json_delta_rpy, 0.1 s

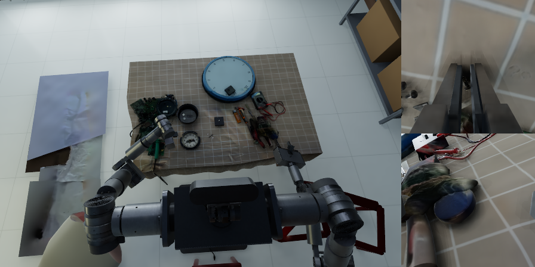R 366 -423 50, 92 -1 -38, -15 -93 -34, 80. L 430 224 13, 0 0 -100, -97 -25 0, 5. Camera -8 48 1213, 37 -1 -93, -6 -100 -2

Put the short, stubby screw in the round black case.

{"left": {"position": {"x": -0.5, "y": 0.2, "z": -0.5}, "grip": 0.00}}
